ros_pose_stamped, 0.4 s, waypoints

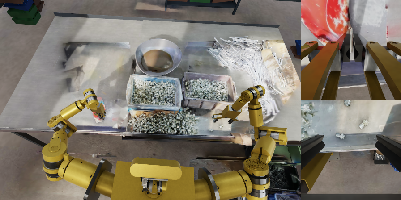R 430 -467 128, 0 1 -100, -2 -100 -1, 91. L 439 425 27, 0 1 -100, -9 -100 -1, 6. Camera -91 15 1313, 49 3 -87, 8 -100 1
right_pose: {position: {x: 0.4301, y: -0.4670, z: 0.1284}, orientation: {x: -1.000, y: 0.010, z: 0.002, w: 0.004}}
right_gripper: {position: 0.0910}
left_pose: {position: {x: 0.4390, y: 0.4252, z: 0.0270}, orientation: {x: -0.999, y: 0.044, z: 0.000, w: 0.004}}
left_gripper: {position: 0.0058}

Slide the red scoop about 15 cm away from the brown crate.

right_pose: {position: {x: 0.4301, y: -0.4670, z: 0.1284}, orientation: {x: -1.000, y: 0.011, z: 0.001, w: 0.005}}
left_pose: {position: {x: 0.4373, y: 0.4277, z: 0.0241}, orientation: {x: -0.999, y: 0.046, z: 0.001, w: 0.003}}
left_gripper: {position: 0.0000}
